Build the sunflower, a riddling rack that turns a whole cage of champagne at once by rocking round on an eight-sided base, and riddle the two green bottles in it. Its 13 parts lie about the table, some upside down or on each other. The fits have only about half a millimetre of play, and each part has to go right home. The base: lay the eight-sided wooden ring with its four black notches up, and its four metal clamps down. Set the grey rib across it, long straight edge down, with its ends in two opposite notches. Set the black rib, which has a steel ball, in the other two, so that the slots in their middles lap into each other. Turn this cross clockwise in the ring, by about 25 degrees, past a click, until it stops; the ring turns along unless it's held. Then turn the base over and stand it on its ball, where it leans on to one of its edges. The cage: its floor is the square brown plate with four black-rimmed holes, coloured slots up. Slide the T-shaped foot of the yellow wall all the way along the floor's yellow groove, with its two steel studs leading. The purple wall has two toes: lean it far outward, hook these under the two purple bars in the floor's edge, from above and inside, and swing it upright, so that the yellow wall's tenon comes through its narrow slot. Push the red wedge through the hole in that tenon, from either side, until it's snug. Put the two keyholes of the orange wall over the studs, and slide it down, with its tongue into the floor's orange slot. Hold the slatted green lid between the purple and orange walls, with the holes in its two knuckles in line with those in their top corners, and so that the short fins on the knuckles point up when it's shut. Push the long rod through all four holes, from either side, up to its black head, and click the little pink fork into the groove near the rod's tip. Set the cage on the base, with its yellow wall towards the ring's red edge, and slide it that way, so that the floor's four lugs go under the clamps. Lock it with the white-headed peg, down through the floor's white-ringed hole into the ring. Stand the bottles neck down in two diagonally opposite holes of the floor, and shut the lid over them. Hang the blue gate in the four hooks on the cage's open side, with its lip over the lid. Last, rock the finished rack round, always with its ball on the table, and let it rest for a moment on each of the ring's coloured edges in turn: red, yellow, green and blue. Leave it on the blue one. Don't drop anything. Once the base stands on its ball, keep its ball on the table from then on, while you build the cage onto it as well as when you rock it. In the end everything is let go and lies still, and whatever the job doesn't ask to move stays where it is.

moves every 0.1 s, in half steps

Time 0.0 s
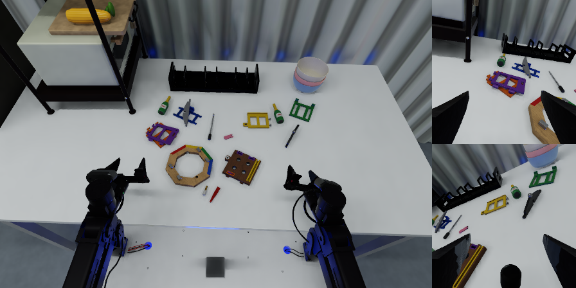C556 R574687352484524596589545504088 L433681355515520597597479490088

L519512507478504501462
L540524514456508500462
L561540528443508510475
L572552538440508519493
L582570539445508528500
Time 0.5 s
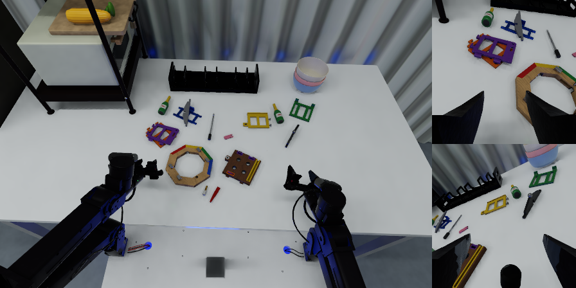C556 R574687352484524596589545504088 L448691360520559578598483487050

L588578534452508533500
L568568523468504531500
L546552514481502525500
L517526508494498513500
L503508506
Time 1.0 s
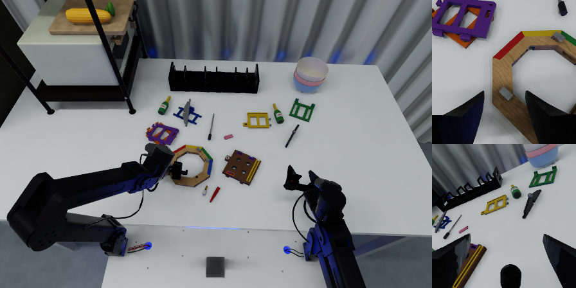C556 R574687352484524596589545504088 L461704363511577562599499484050

L497498507
L497498505
L497498505
L499498504
hold
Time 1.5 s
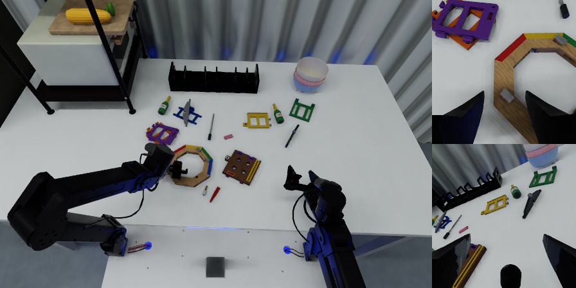C556 R574687352484524596589545504088 L460704363510577563599499485050

hold
hold
hold
L499514510500500500495
L501524518500500500495
L501522518
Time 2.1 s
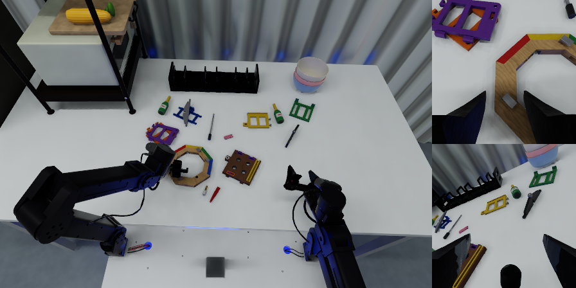C556 R574687352484524596589545504088 L460706366509577563599500486046

L504518516
L504516514
L504516512
L503512508
L505510507
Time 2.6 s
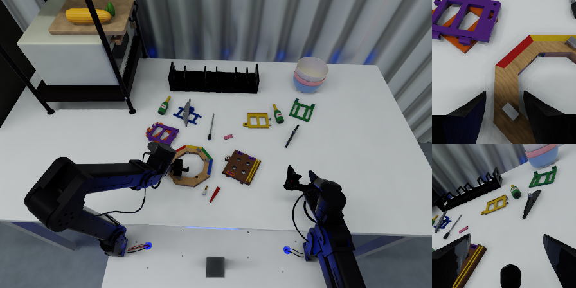C556 R574687352484524596589545504088 L461710368509577564599499486046

L505512507
L503512510
L503508508
L503504504
L502502500
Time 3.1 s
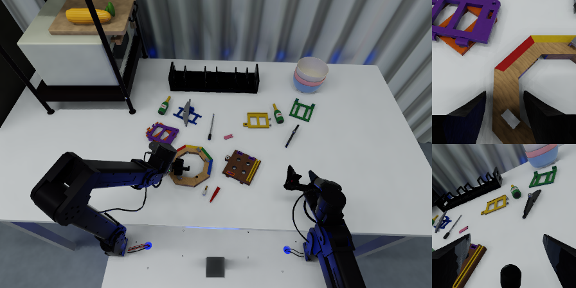C556 R574687352484524596589545504088 L461711370509577564599499486046

hold
hold
hold
hold
L502502500500500500460
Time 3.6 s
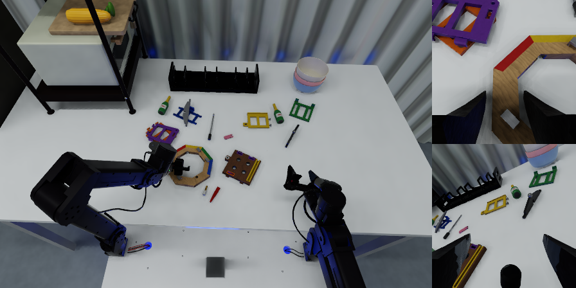C556 R574687352484524596589545504088 L461711370510577563599499486039

L500502500500500500460
L500502500500500500468
L500500500500500500471
L500500500500500500471
L500500500500500500471
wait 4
R484476502507488489460 L506478499500500498490
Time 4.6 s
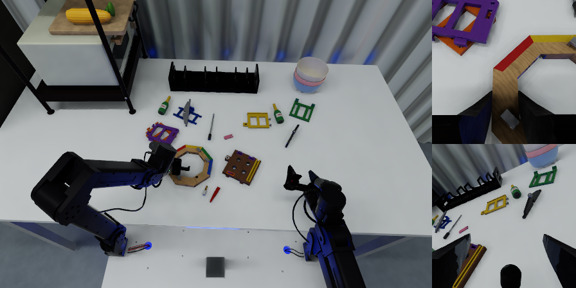C556 R573687352484525596590544504082 L461711370510577563599499485030

R470450504515478478460 L510456501499500494490
R442404506533460461470 L539442503496500474490
R424374507543448449489 L565438505494500454490
R414360504554442442500 L583438498488502441490
R411360500562444441500 L590434495485504435490
